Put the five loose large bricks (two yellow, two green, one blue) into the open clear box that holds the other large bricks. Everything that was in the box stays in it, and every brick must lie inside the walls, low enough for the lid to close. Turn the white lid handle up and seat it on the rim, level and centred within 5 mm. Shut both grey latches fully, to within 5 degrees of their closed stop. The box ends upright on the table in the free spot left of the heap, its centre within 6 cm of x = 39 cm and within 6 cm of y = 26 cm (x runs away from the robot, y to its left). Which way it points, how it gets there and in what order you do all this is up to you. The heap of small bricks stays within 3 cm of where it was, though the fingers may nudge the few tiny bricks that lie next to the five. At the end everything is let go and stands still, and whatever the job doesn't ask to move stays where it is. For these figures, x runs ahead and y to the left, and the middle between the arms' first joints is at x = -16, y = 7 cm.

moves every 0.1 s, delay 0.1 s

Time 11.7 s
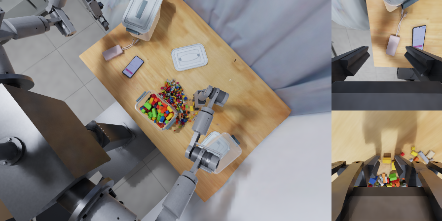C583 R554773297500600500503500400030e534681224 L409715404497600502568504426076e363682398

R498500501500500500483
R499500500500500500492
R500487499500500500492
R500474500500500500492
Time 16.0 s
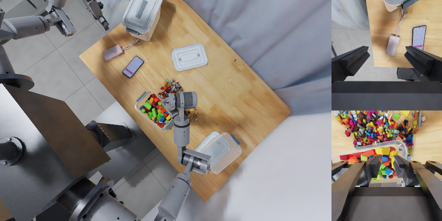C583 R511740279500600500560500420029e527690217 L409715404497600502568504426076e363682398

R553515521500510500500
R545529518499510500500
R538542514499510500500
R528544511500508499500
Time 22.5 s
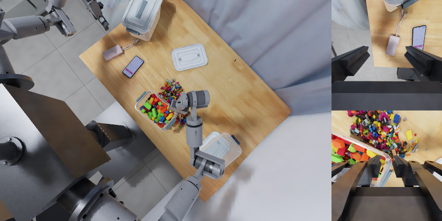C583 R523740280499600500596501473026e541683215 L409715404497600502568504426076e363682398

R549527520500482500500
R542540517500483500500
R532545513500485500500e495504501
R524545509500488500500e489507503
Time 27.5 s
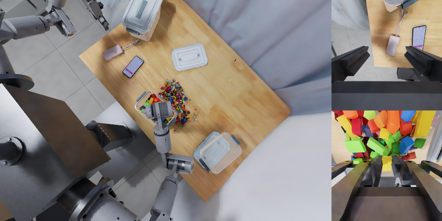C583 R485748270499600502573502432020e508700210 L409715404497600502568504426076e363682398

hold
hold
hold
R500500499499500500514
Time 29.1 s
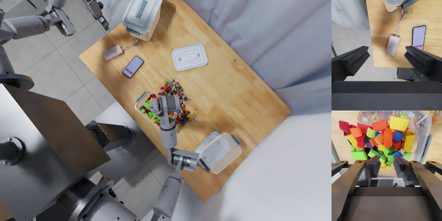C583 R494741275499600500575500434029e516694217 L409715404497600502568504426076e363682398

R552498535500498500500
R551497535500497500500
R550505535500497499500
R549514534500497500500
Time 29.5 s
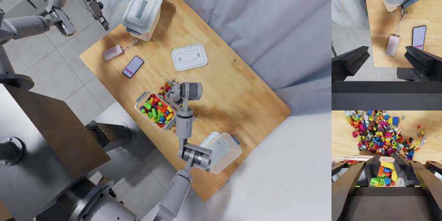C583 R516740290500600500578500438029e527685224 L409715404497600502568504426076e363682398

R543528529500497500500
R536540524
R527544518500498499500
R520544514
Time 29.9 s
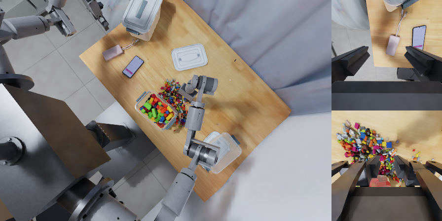C583 R534754302499600500581500441029e532679229 L409715404497600502568504426076e363682398

R512531510500499500500
R508519506
R504509503
Re495501501
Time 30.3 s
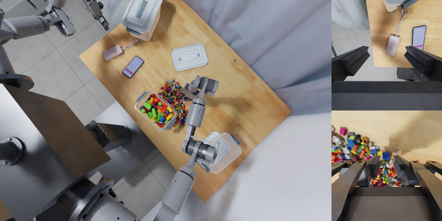C583 R539766305500600499581500442029e530677232 L409715404497600502568504426076e363682398

Re495502500
hold
hold
hold
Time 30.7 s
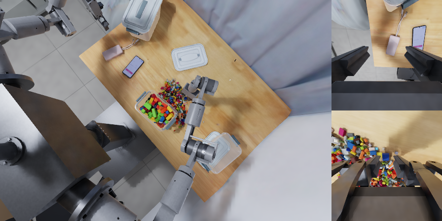C583 R539766306500600500582500442029e529677232 L409715404497600502568504426076e363682398

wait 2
R499508500501497500500
R498516501501494500500
R498517500500497500500
R499515500
R500508500
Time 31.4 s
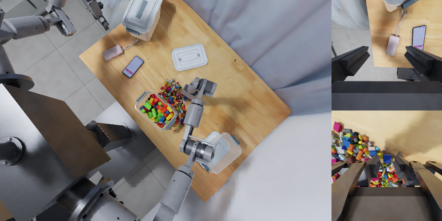C583 R539772306500600501584500446030e528678232 L409715404497600502568504426076e363682398

hold
hold
hold
R500499500500500500478 L508503496501505500460
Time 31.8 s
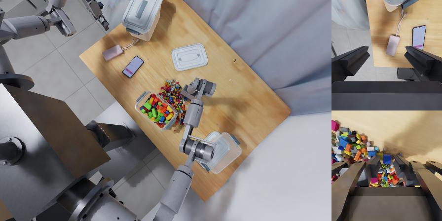C583 R539773306500600501584500446030e527678232 L409715404497600502568504426076e364682398

R500498500500500500478 L517505491502510499460
R501499500500500500486 L531509484503517499460e507492505
R501500500500500500493 L542512479504523499468e513489506
R500487500500500500493 L547513477505526498487
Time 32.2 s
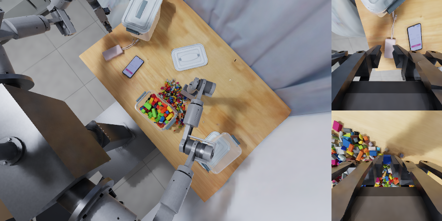C583 R538772307499600501584501446015e527678232 L420717399499600507551506414021e367680398

R500475499500500500493 L547513479506526498500
R495459496500501500490 L548514476505526499500
R488444495500503500490 L548514476505526499500
R482442491500503501490e497500501 L548513476505526498500
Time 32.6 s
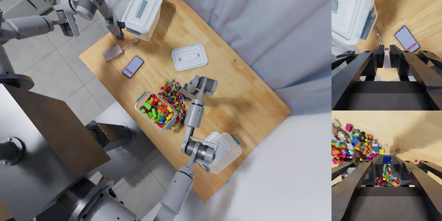C583 R536759305500600500584500446015e529678231 L440724389505599513513512402012e377678396

R480443489500504500490e493500503 L548513476505526498500
R468454486500505500490 L548514477505526498500
R455466481500504500490 L549514477505526498500
R447483478500503500490 L549516480505527498500
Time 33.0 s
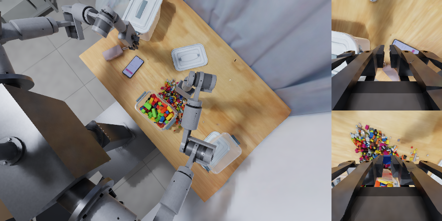C583 R525737300500600501580500440015e526679231 L461730378514598516473520406012e387676392

R444497476500502500490 L549519483505527498500
R442502476500502500490 L548523489505526498500
R442503476500503501490 L548526493505526498500
R442504475500503501490 L546530497505525498500
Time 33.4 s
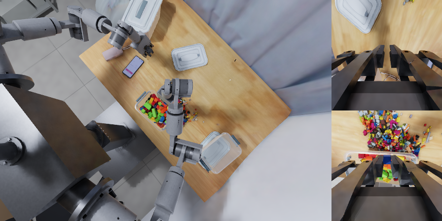C583 R501735290499600501577501436015e514687228 L482739372524596515438527427012e395674389

R441504474500502500490 L544532502505524498500
R448506478500502500490 L542534507504523498500
R457510482e481509491 L540535511504521498500
R473518489500501500490e496508491 L535531510503518498500
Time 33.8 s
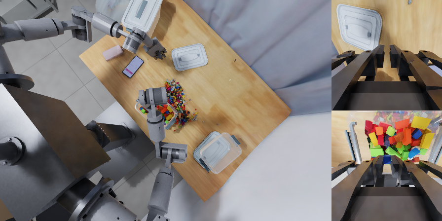C583 R477737280499600501574501433015e500693224 L501754374532594512417534457012e401672386

R488525495 L530528508503516499500
R496523498 L521519506502511499500
R500519499 L514511502501507499500
R501510500e507501498 L507505501501503500500
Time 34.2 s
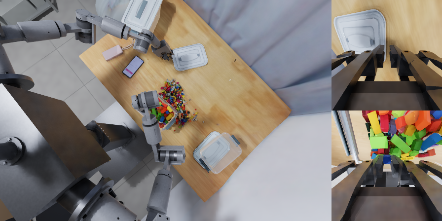C583 R472746278499600501574501433015e498696220 L512764377536593509410537477012e406671381

R500502499e507499501
hold
hold
hold
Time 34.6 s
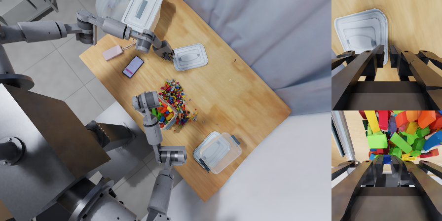C583 R472748278499600500574501433015e500697219 L513765377536593509410537479012e408670379

R501500500500500500515 L503507498499500501500
R500500500500500500515 L506513496498499503500
R500491500500500500513 L507514498499498502500
R500482501e508492512 L507513497
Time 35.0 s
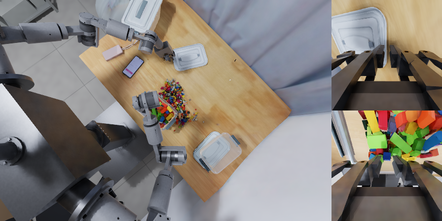C583 R472748278500600500574501433026e500696219 L514769377534594508409535477012e411670375

R500481501e510490513 L505512499
R501483501 L504511500
R501491500 L502505500
hold
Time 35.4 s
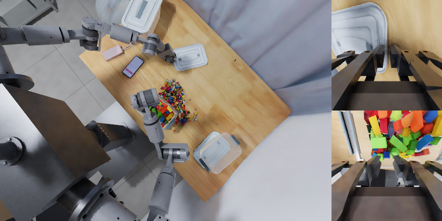C583 R472741278500600500574500433028e503694223 L516774377534594508409534477012e414670370

hold
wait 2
L501501500500500501500
L501502501
L502502500500500501500
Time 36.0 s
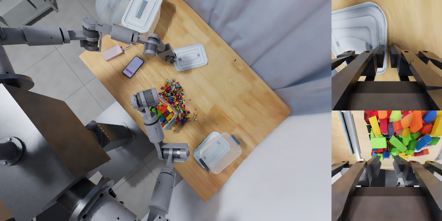C583 R472741278500600500574500433028e503694223 L516774376533594508409534477012e415670369

hold
L500500500
L500500500
hold
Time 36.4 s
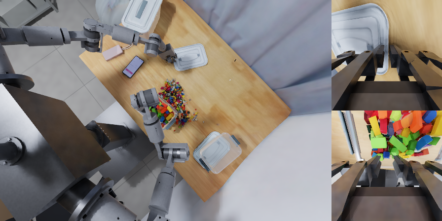C583 R472741278500600500574500433028e503694223 L517774376533594508409534477012e416669368

hold
L500501500
L501502500
L501502500
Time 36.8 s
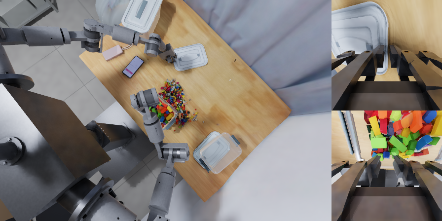C583 R472741278500600500574500433028e503694223 L517774377532594508409533477012e416669367

L500500500
L500500500
hold
hold
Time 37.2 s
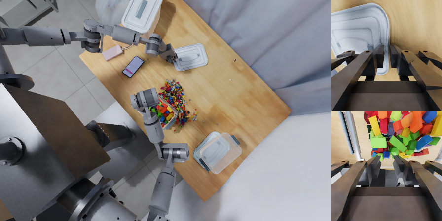C583 R472741278500600500574500433028e503694223 L518774376533594508409534477012e417669367

hold
hold
L500500500500500500488
L500500500500500500488
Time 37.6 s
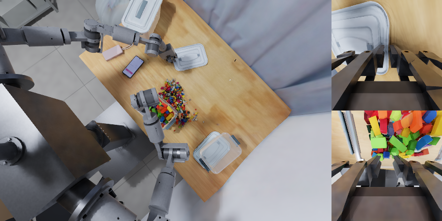C583 R472741278500600500574500433028e503694223 L518774377533594508409533477008e417669367

hold
hold
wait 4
L499489497
L497478494
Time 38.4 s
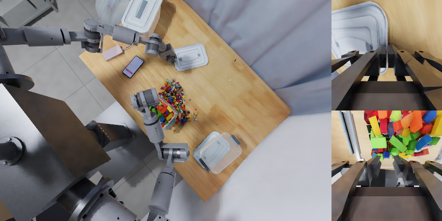C583 R472741278500600500574500433028e503694223 L517774376532594508409533477003e416669368

L497477495
L496479498
L498488499
L500498501
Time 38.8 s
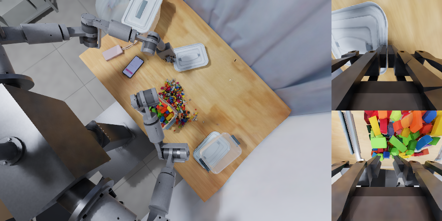C583 R472741278500600500574500433028e503694223 L516766373532594507408533477003e414668373

hold
hold
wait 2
R506495501505502503511 L497492494500498499498
R512489502510504506511 L494484487500496499498
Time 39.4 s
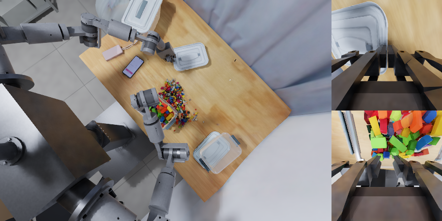C583 R472740278499600502574502433029e504694221 L515765373532594508409533476003e413668374

R524481503518508510508 L488473478500494500498
R532475504525510514500 L484463469500492500498
R536474506527511515500e532523425 L482460468501491500498
R537474506528511515500e523520414 L482459465501491500498
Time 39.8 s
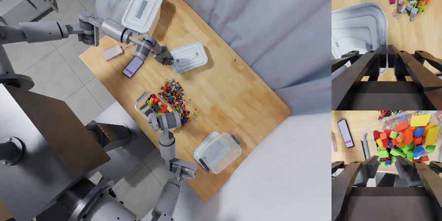C583 R482730280484593533562535430037e513702202 L510752362532594511412533466003e412668377

R537478510527511515500 L481459466500491500498
R537479515527511516500 L482458465500491500498
R536481520527511516500 L483459464501490500498
R539483523527512516500 L483459462500490500498
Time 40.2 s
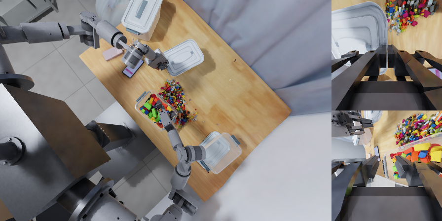C583 R498719288474565572540575447037e515708167 L501734347529594516419533452003e415666374

R538485529527511516500 L483460460500490500498
R537486532527511517500 L483461461500490500498
R536489532524511516500 L484466465500491500498
R531490530522509516500 L486471468501492500498
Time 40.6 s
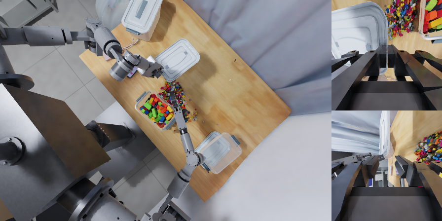C583 R514712300476524594515597479037e502709153 L494717331526594521427534440003e423663363

R522493522516507511500 L491480478501494500498
R513493514510505508500 L495487485500497500498e509487493
R505497507504502503500 L497494493e505490501
R501499502 L499499498
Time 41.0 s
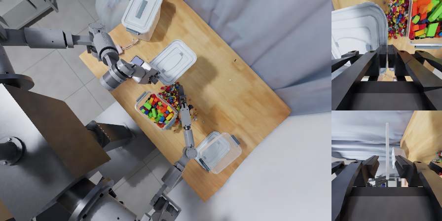C583 R522709309484500599501600500037e493710161 L490709322525594523433534434003e428659356

L500500500
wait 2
R497500510501499500496
R494500520501499500495
R494499525
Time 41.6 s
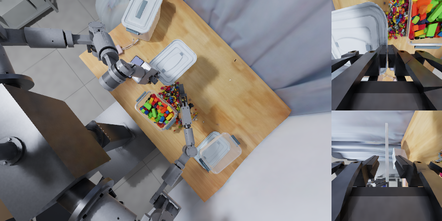C583 R523709312484499599500600501036e493710164 L490708322525594523432534435003e429658356

R494500527
R495499522
R496499517
R498500509
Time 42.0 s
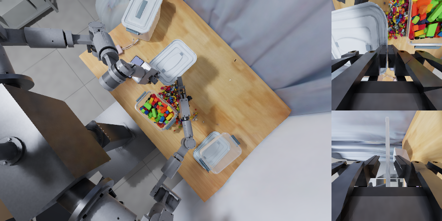C583 R521708321484499599500600501033e493710172 L490708322525594523432534435003e429658356

R500499503
hold
hold
hold
R500501500500500500466
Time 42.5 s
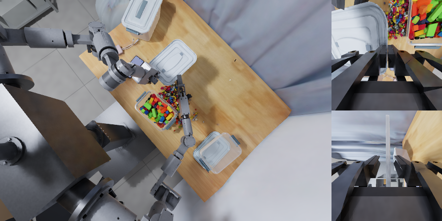C583 R521708323484499599500600501033e493710174 L490708322525594523432534435003e429658356

R500501500500500499466
R500500500500500499479
R500500500500500500490
R500500500500500500490
